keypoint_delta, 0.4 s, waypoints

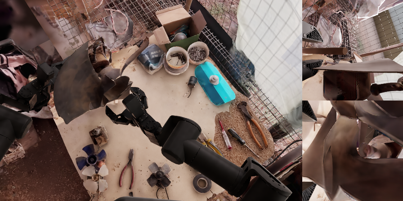R -135 813 360, -60 41 69, 74 -2 67, 108. L -259 746 473, 60 28 75, 69 28 -67, 37. Camera 920, -1 92 38, 100 1 0

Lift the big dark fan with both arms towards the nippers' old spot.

R496500507503500503496499497 L505500506502503496496500502
